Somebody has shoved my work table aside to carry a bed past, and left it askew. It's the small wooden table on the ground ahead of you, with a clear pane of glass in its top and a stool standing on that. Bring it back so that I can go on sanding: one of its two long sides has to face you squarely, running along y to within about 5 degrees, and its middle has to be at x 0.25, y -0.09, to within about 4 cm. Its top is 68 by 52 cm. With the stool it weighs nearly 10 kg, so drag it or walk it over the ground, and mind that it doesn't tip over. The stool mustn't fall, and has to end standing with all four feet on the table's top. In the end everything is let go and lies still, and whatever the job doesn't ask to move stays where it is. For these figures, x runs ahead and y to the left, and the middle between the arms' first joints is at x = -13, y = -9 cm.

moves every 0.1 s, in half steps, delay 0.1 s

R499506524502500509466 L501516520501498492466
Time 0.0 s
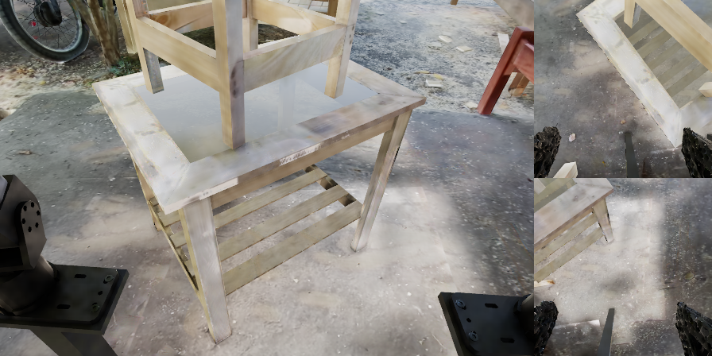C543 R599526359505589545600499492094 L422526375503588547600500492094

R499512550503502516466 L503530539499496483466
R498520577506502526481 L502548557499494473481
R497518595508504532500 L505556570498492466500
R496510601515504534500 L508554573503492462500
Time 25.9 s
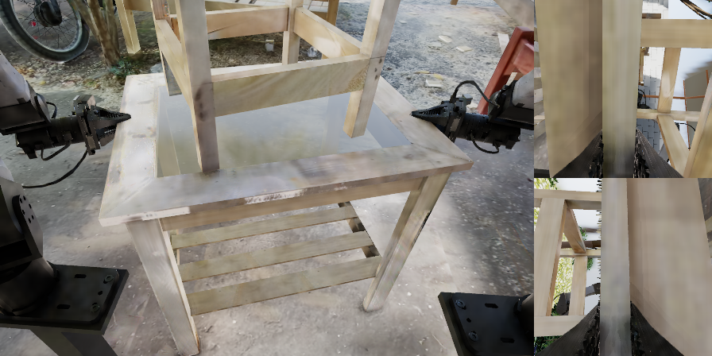C543 R584601413409508541508600498020 L426602407588508546508400503020

R494496502495500497490 L524500491494504505490
R496496501493500498490 L524500491494504505490
R496496501493500498490 L525500493494504505490
R494496502493500498490 L525500493494504505490
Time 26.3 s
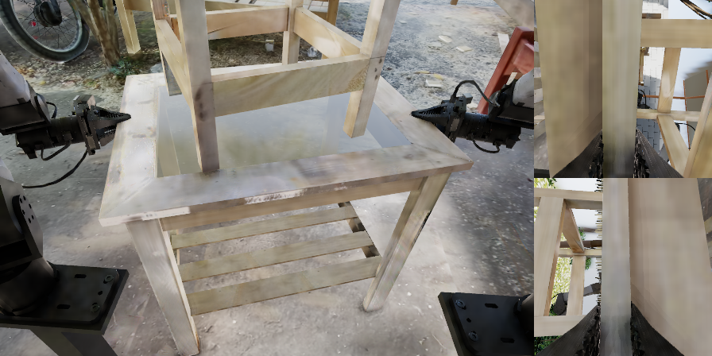C543 R584601413409509541509600498020 L426602407588508546508400503020

R494496502492500499490 L524500491494504505490
R496496501492500499490 L524500491494504505490
R496496501492500499490 L525500493494504505490
R496496501492500499490 L525500493494504505490
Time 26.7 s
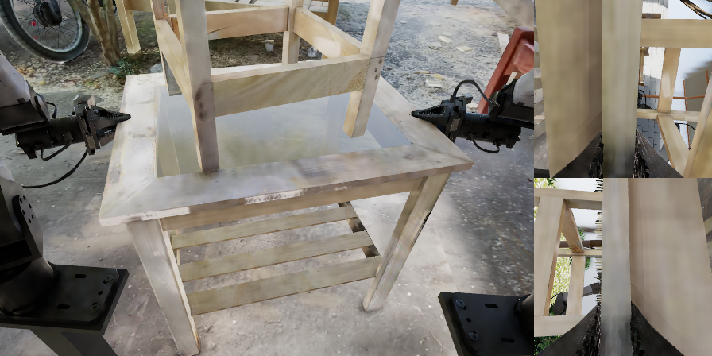C543 R584601413409509541509600499020 L426602407588508546508400503020

R496496501493500501490 L524500491494504505490
R496496501493500501490 L524500491494504505490
R496496501493500501490 L525500493494504505490
R492494491493502501490 L518500493494502505490
R491492482493502501490 L512500496494502505490
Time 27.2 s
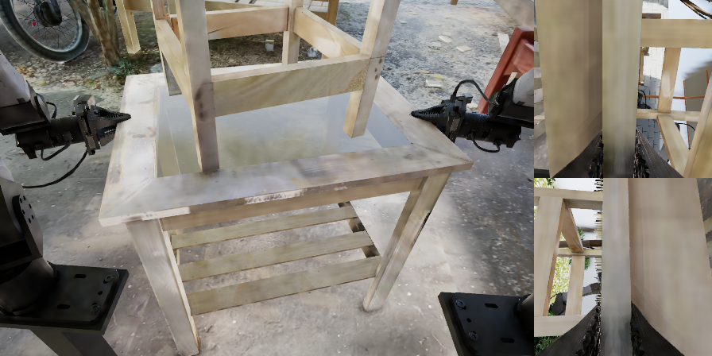C543 R584601413409510541510599499020 L426602407588508546508400503020

R489492473493502501490 L509500498494500505490
R487492464491500508490 L503500500494498505490
R486490460490498513490 L500500500494498505490
R484488454489498519490 L496500501493498503490
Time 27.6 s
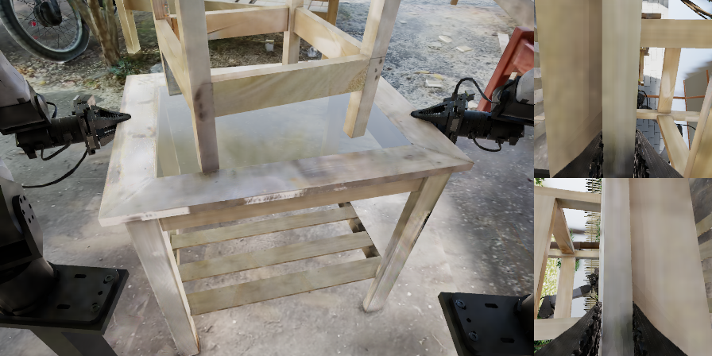C543 R584601412412516544518598500023 L426602407588508546508400503020

R482488453488498520490 L494498502493496503490
R482488453488498523490 L493498503493496503490
R484486454489496524490 L493498503494496502490
R484488454486496527490 L494500502494496502490
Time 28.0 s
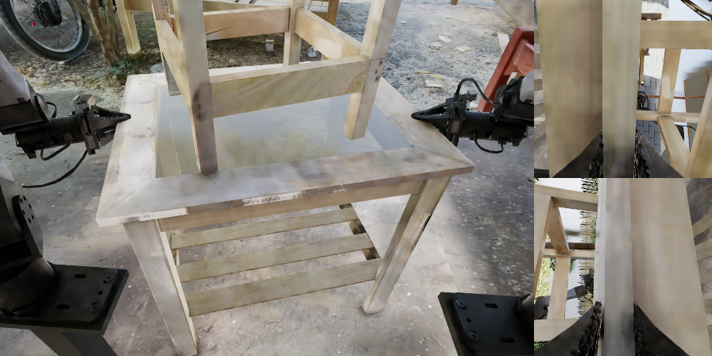C543 R584601410413519545522598501024 L426602407588508546508400503020

R484488451487496528490 L495500504494498502490
R484488446487498528490 L497500503493498503490
R486486442489498527490 L497498503493498503490
R487484439487498528490 L498498504494498502490
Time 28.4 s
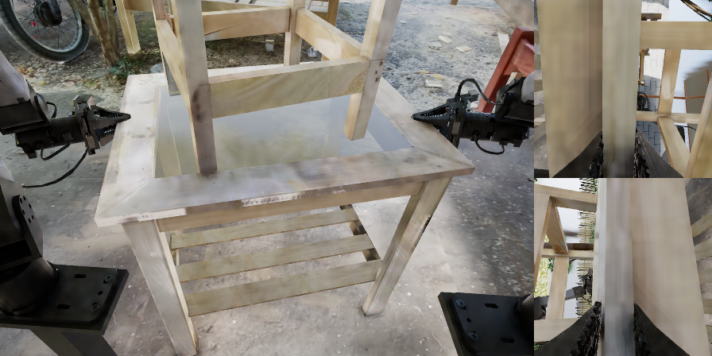C543 R584601409414520546523597501024 L426602407588508546508400503020

R487486439487498531490 L500498503494498502490
R486486434488498533490 L501498504494498502490
R487484430488498533490 L503500503494500502490
R489484429486498534490 L504498505493500503490
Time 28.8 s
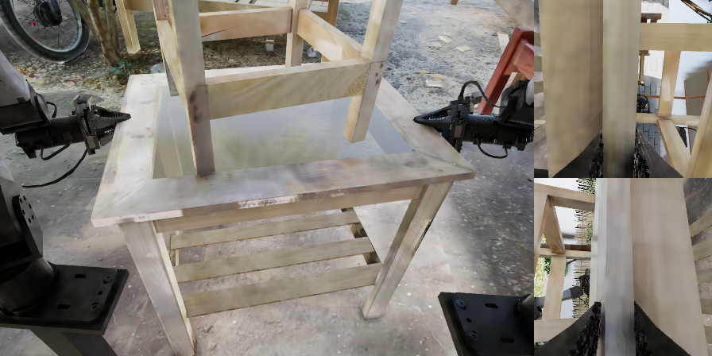C543 R584601406415522548525597501025 L426602407588509546508400503020

R488484428488498536490 L504498505494500502490
R488484425488500536490 L505498503494500502490
R488484422489500537490 L507498505494500502490
R487482423489500537490 L507500505494500502490
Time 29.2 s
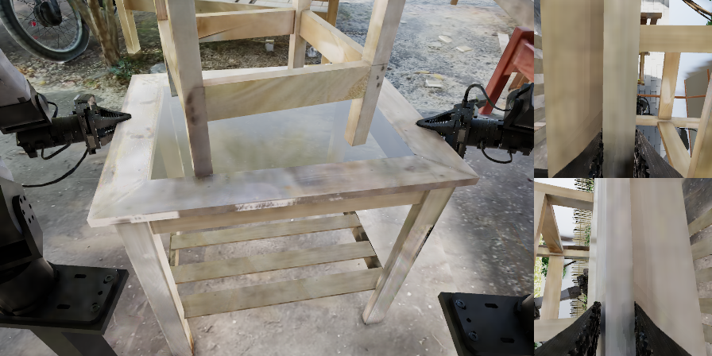C543 R585601402416523550526596500025 L427602407588509546508400503020

R486482426489498537490 L507498505494500502490
R486482426489498540490 L508498504494500502490
R485482424489498540490 L508498504494502502490
R486482422490500539490 L510498502494502502490
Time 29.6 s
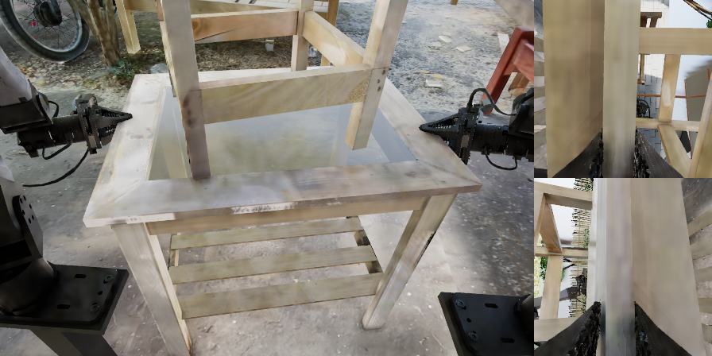C543 R585601398418523551527596499025 L427602407589509546508400503020

R486482419490500539490 L511498504494502502490
R484482420490500542490 L510498502494502502490
R484480423490498542490 L510498502494502502490
R482480424490498542490 L510498502494502502490
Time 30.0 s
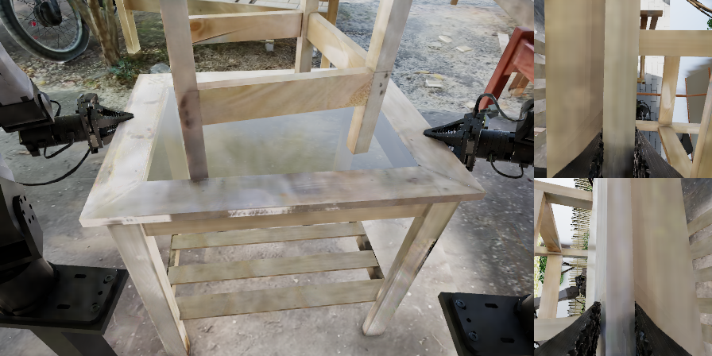C543 R585601394419524554527596499026 L428602407589509545509400502020

R483480421490500542490 L510498502493502501490
R480480418490500542490 L510498502493502501490
R480480418490500542490 L511498501493502501490
R480480421491500543490 L511498501493502501490
